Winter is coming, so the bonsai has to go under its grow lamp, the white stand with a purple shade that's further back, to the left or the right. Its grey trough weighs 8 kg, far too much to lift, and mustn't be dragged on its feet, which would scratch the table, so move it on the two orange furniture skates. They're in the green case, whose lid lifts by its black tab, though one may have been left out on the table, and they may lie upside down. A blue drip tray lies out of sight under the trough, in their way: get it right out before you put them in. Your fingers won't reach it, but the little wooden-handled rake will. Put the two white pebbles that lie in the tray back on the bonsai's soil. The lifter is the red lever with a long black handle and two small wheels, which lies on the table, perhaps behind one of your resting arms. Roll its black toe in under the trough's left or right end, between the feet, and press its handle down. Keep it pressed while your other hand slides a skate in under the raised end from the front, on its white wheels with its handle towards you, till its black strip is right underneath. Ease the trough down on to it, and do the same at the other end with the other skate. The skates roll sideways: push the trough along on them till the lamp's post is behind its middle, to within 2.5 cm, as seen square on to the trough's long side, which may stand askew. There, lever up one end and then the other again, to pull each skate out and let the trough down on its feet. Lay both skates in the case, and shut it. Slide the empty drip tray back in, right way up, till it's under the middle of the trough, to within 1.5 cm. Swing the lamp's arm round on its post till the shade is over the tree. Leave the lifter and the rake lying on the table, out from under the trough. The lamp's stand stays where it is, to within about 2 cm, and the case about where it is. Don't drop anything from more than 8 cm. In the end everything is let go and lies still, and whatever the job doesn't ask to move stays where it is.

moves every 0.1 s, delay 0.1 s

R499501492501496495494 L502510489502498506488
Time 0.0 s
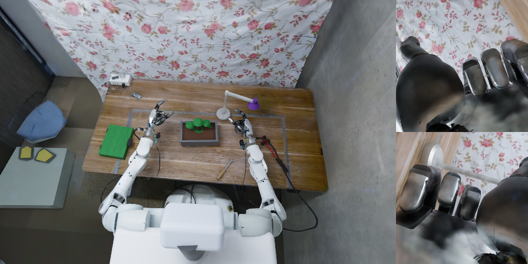C563 R548808435426466559457457421095e582783291 L456786436592494539463522590094e397780296

R498502484503493491494 L505519477503497512488
R499502483503493490500 L507522474502498511500
R497504483503492491495 L507524473502498511487
R496503481504491490495 L507524472502497512486
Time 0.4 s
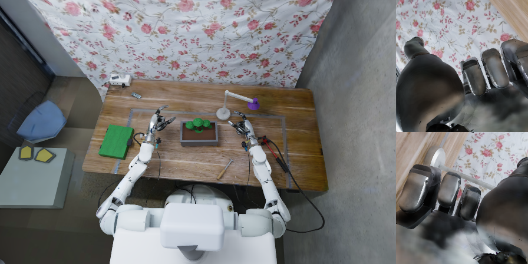C563 R547808430418473551459465416088e586782289 L457792429590505543457512589078e395780291

R498504482503492490500 L507524472502497511500
R499504481503492490495 L508524471502497512488
R497503480504492490495 L508525469502497513487
R497503482504493491500 L508522471501497511500
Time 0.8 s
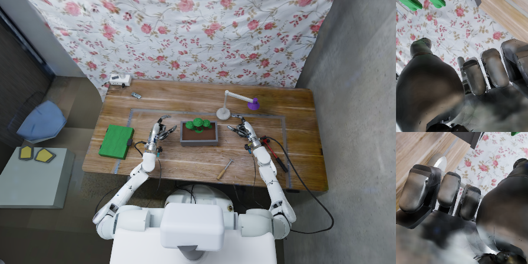C563 R546809423410483540465475410080e591779287 L459801418586518548451499587058e393780283

R496504481504492490495 L507523471501496512488
R496504479504491489495 L508522470502496514487
R497503483503492491500 L508520474501497511500
R497503483503492491495 L508520473500496511500
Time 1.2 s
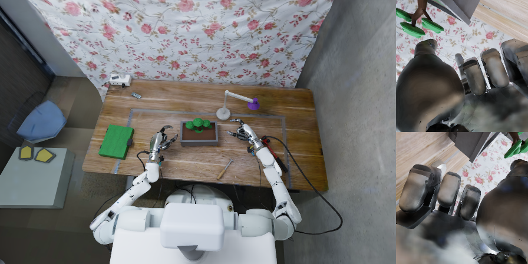C563 R544810415404495529472484405074e595776286 L461809408578531554447486584042e391780276

R495504480504491489495 L508521471500495513500
R497502484504493491500 L509516475500497510500
R496503483504492490495 L509517474500496511500
R495505479505490488495 L508519472501493514500
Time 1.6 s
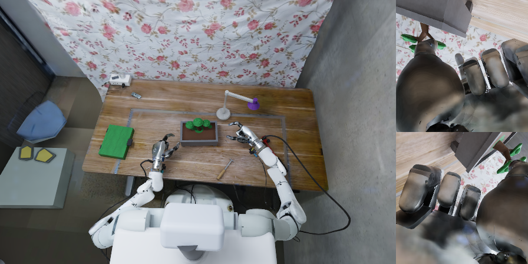C563 R542811409402508518481492402067e599773285 L462816398567543560445475580042e392780270

R497502485503493491500 L509515477500495509500
R497502487503493492495 L509521483500497505500e518510485
R495504482504491489495 L504528487501496506500e523513487
R496503486504493491500 L502529488499496504500
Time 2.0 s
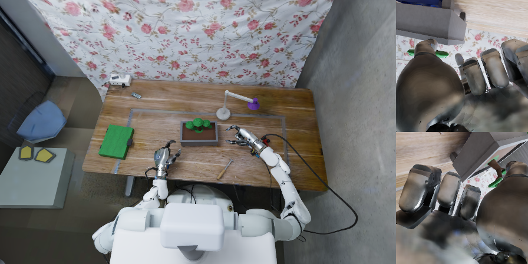C563 R541812402403522508492499400059e602770285 L464823391557550565445464575042e396782264

R495502485505492490496 L502515493499498502500
R494505481506490487495 L501503499
R494504479506489486494 Le508503493
R493503479506489486500 Le510503491
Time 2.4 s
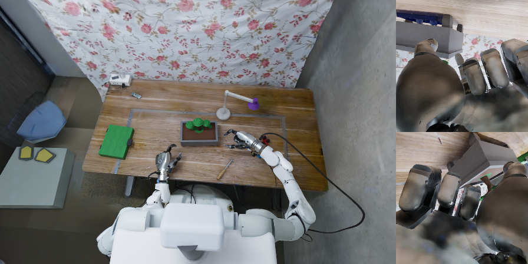C563 R538814396408538497505506400052e606766284 L465828388553552566444463574042e400784262

R492504479507489485494
R492505480507489485495 L499502499
R493504481506490486494
R493503482506490486500
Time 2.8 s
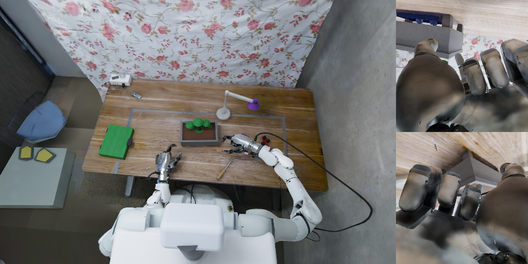C563 R535817387419558488523511403041e610760283 L465829388553552567443463574042e402785260

R493504481507490485500 Le508502492
R493504481507490485500 Le509503492
R492505481506489485500
R492505481506490485500
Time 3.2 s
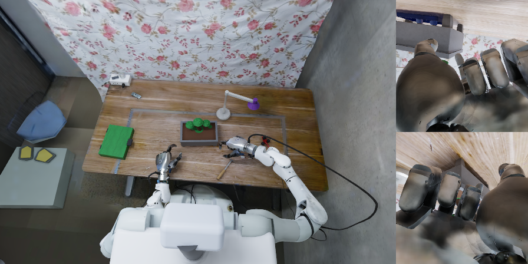C563 R533819380437575483539512409038e613755282 L465829388553552567443463574042e403786259

R492503482507490485500
R492504480507490485500
R493504480507491485500e501500495
R493504479507491485500e500503494 Le507502494
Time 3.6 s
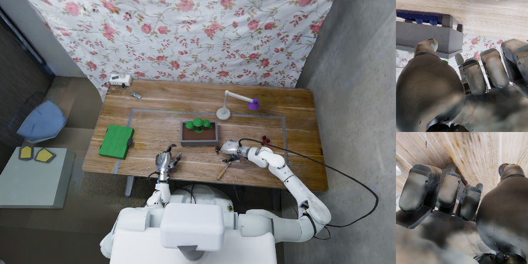C563 R530822373459589483554509416038e614752282 L465829388553552567443463574042e404786258

R492503478507491485500 Le507502494
R492502478507491485500
R494503477507491485500
R495504475507492485500e498507494
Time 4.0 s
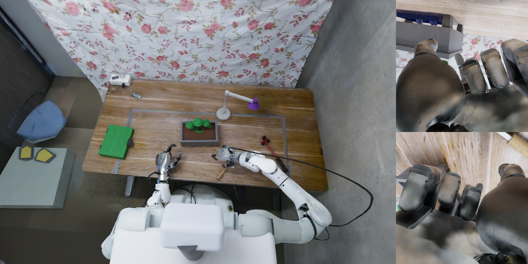C563 R528823366483598489565503424038e614752280 L465829388553552567443463574042e405786257

R497506475507492485500e497509491
R495505476507493488500
R496504483504495492500
R497508486502497496500
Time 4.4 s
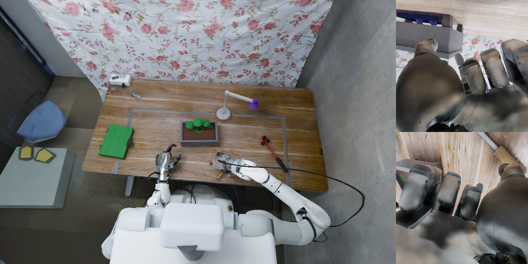C563 R528826358504600498572496431038e614754278 L465829388553552567443463574042e405786257

R499510492502498497500 Le505501496
R499510491501498497500e495510493 Le506501495
R499509493501498497500e495511493
R498507494
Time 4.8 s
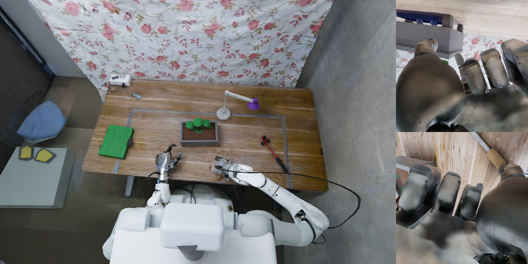C563 R528829355510599501574493433038e613756276 L465829388553552567444463574042e407787256

R499507495501499499500
R499508494501499498500
R498507494
R498504495
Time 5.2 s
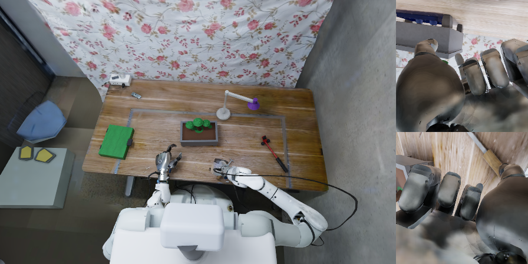C563 R528831354513599503575493434038e612758275 L465829388553552567443463574042e407787256

R499501498
hold
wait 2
R501509499
R503516500
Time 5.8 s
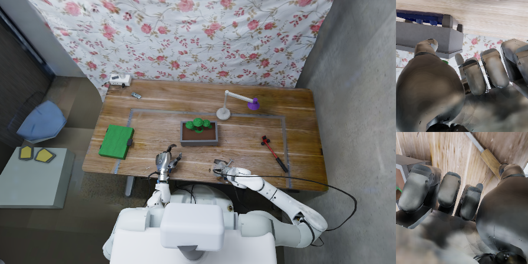C563 R528832354513599503575493434038e612758274 L465829388553552567444463574042e407787256

R504519499
R503515499
R501512498
R500510498
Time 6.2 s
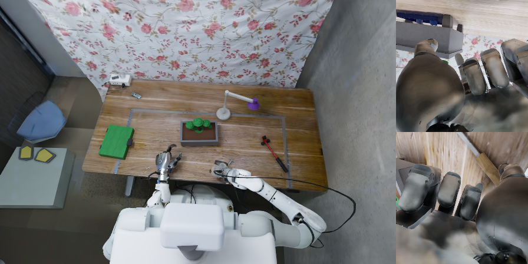C563 R529838354513599503574493434038e611760273 L465829388553552567444463574042e407787256

R499509498
R499509499
R500508499
R500506499500500499483
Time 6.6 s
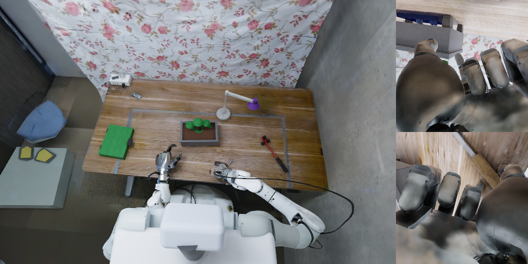C563 R529841354513599503574493434038e610761273 L465829388553552567444463574042e407787256

R500506499500500499483
R500504499499500500476
R500502500500500500482
R500501501500500500488
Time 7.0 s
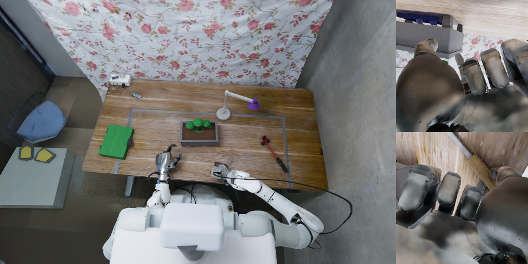C563 R529843353513599503574492434015e610762273 L465829388553552567444463574042e407787256

R500501500500500500488
R500501500500500500488
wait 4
R498487499500498500490
R496473499500497500490
R485473504501490500490
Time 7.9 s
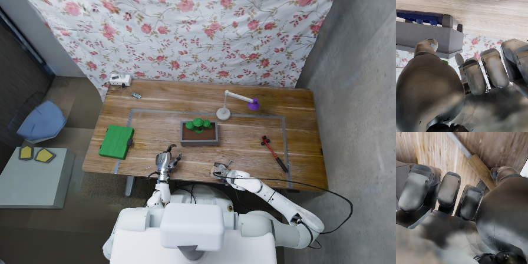C563 R528841352513599502575491435015e610762274 L465829388553552567444463574042e407787256

R474481507503483500490
R467488506502480501490
R465490507502480501490
R465492509502481501490
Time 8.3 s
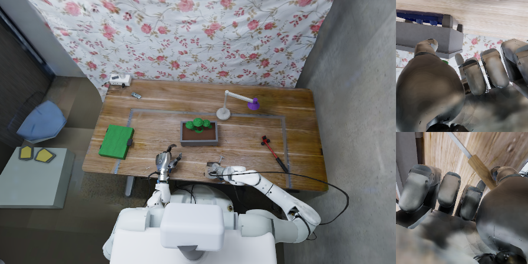C563 R518835352512599505588492454015e608763282 L465829388553552567444463574042e407787256

R464494509503481501490
R466497510502481501490
R470500510501483501490
R479500511502488500490
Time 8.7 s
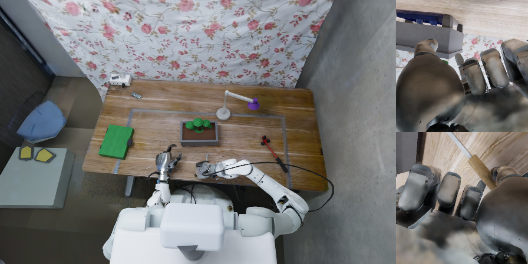C563 R505835354509599509598494479015e600768294 L465829388553552567444463574042e407787256

R487503511502493500490
R492506511501496500490
R495508509
R495506508500498500490
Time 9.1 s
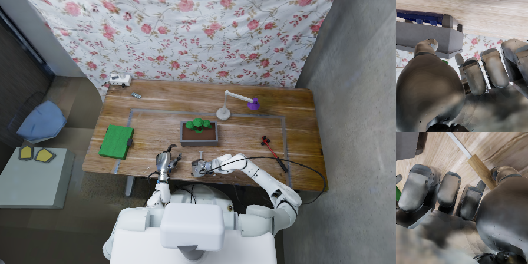C563 R500838358508599512599493489015e595770301 L465829388553552567444463574042e407787256

R496505506
R497503506500498500490
R497503505
R496504506501498501490
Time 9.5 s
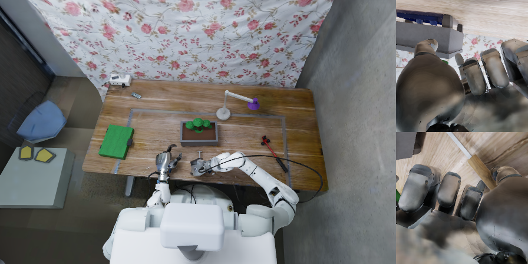C563 R499840360508599511599493491015e593771303 L465829388553552567444463574042e407787256

R497504506
R498501503
R499499501
R499498501
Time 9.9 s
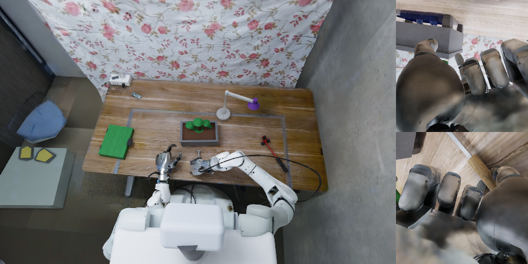C563 R498842362507599512600494493015e592771304 L465829388553552567444463574042e407787256

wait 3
R500498510499501501490
R500498519499502503490
R500499526
R500499528
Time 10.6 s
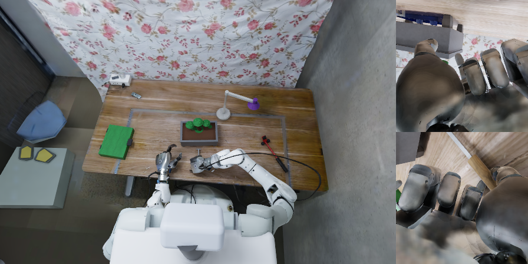C563 R498842366505599511600496492015e592771306 L465829388553552567444463574042e407787256

R499499520505500500490
R499499511509500501490
R499500501508500501490
R500501498506500501490
